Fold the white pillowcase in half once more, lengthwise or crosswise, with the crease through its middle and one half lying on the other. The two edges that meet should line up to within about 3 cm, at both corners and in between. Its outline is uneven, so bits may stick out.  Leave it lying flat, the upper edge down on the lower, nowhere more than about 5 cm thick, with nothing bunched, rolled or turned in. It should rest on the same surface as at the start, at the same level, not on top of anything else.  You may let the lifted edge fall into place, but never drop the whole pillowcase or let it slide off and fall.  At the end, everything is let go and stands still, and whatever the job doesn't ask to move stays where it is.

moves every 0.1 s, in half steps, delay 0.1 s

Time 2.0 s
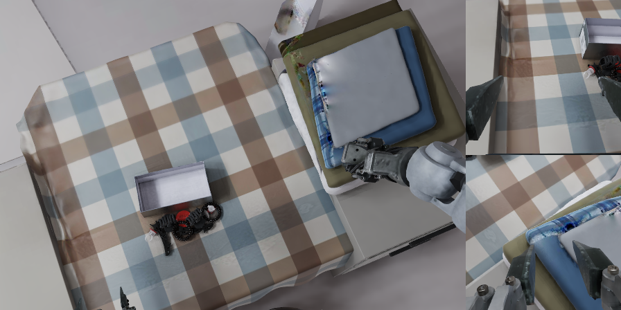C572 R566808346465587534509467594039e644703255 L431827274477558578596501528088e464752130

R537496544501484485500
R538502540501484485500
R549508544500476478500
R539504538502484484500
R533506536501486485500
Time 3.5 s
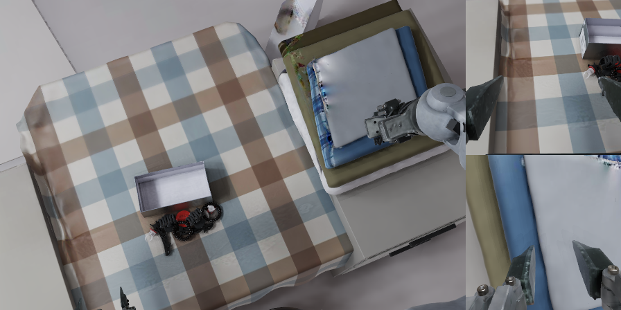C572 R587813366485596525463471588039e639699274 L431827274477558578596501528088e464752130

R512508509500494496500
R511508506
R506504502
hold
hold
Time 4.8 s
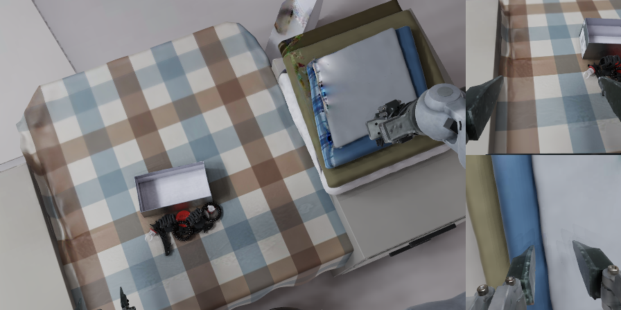C572 R589818367487596525459472587039e637698277 L431827274477558578596501528088e464752130

R500510500
R500512500
R500514500
R501512498
R501506498
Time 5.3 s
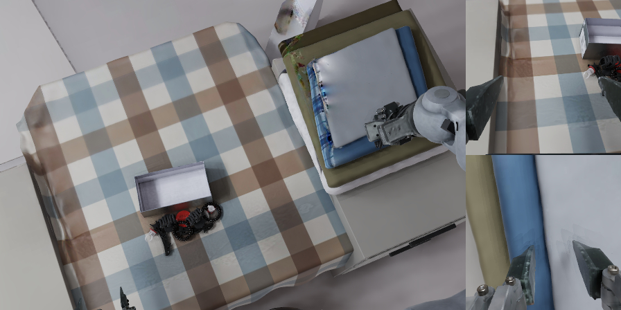C572 R589820367487596524459472587039e637698278 L431827274477558578596501528088e464752130

hold
hold
hold
R500500500500500500462
R500500500500500500462
R499492502486500492473
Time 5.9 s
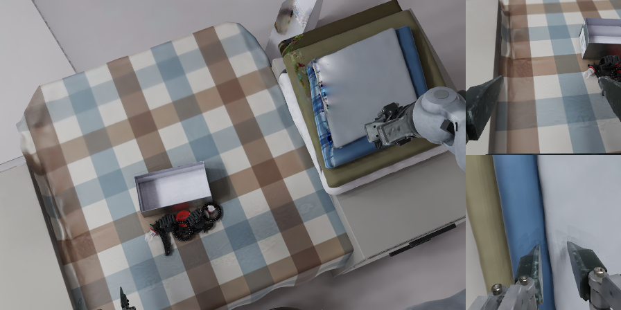C572 R589821367487596524459472587018e636698280 L431827274477558578596501528088e464752130

R499482502471500487492
R491458522472500485492
R491444529473500486492
R493462523486500492492
R495484518
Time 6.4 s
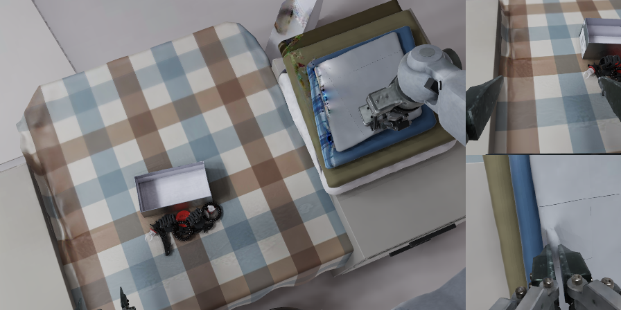C572 R588815367497600501458498591009e629695292 L431827274477558578596501528088e464752130

hold
hold
hold
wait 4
R494468517496500499492
R486436531493500497492
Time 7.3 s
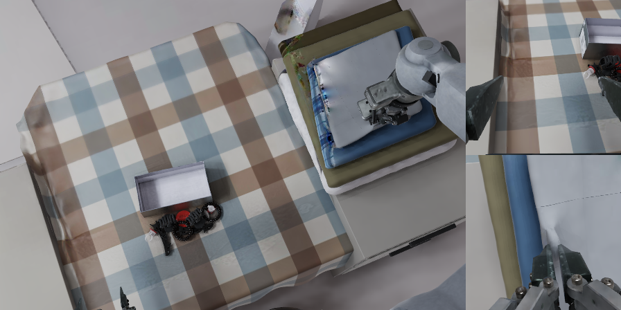C572 R589813368498600499458500591009e627694294 L431827274477558578596501528088e464752130

R473418560
R469420572
R468442573
R469458572
R475472559
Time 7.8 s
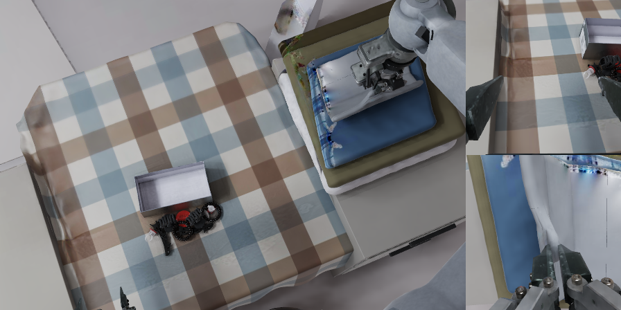C572 R582797381499600497458502591008e619690302 L431827274477558578596501528088e464752130

R475488561e445482543
R473502567504500500492e437488547
R481504557
R483518551
R479532556504500501492
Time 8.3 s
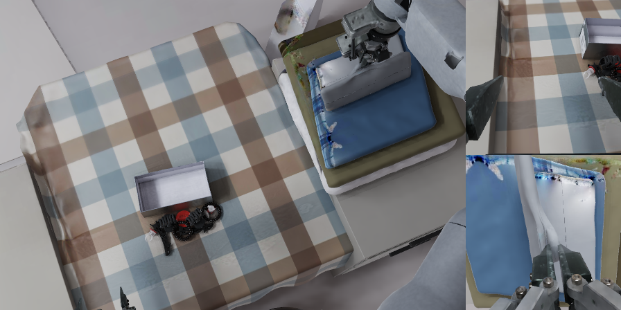C572 R576795395499600499458501591008e606688313 L431827274477558578596501528088e464752130

R479532550
R484534541
R485536539
R485536535502500501492
R488526525
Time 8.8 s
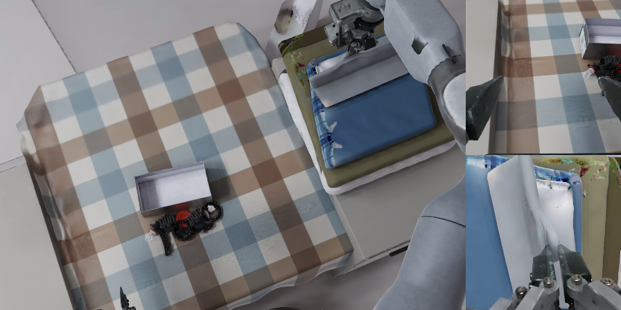C572 R571803406498600500457499591008e593694320 L431827274477558578596501528088e464752130

R493522519
R494520517504500501492
R492520514e480508507
R495516509e480506507
R498514510
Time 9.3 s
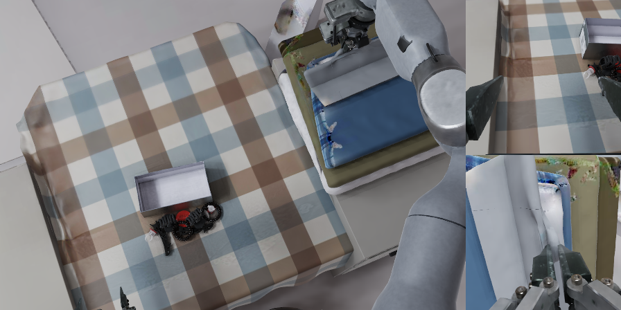C572 R569808411497600502458497591008e587698322 L431827274477558578596501528088e464752130

R500510506
R498510506
R495512507
R495514509
R496508505
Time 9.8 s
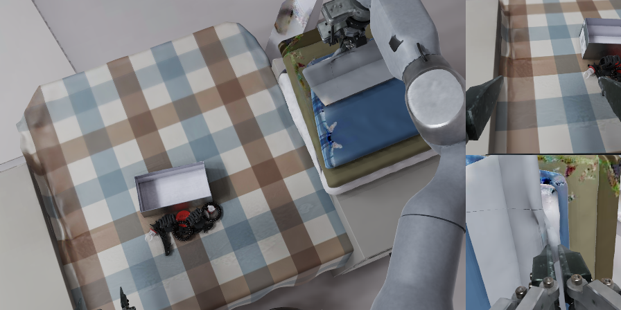C572 R569811412497600502458497591008e584701323 L431827274477558578596501528088e464752130

R497504501
hold
hold
R495502509504500501528
R490502515507500503528
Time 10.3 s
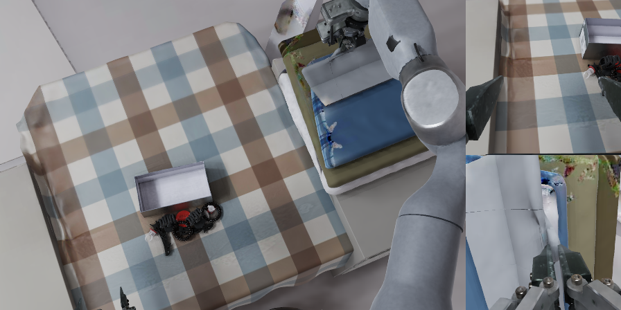C572 R569811413497600503458496591010e583701324 L431827274477558578596501528088e464752130

R490498520511500504523
R490492522513500505507
R494466515512500507500
R496444505512498507500
R507418488516498508500
